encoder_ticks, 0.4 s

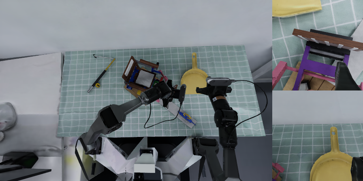R joints -4 47 -43 9 29 -9, 289 -300 301, 87 1 -50, 1 -100 0, 0. L joints -58 124 -111 0 63 44, 263 -138 134, 16 -26 -95, -95 21 -22, 26. Camera 0 -11 1062, 30 6 -95, 1 -100 -6
1998,2585,1563,2152,2373,1950,0,1386,3456,790,2051,2770,2545,26

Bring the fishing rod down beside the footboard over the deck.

1998,2585,1563,2152,2373,1950,0,1491,3345,789,2040,2761,2531,29
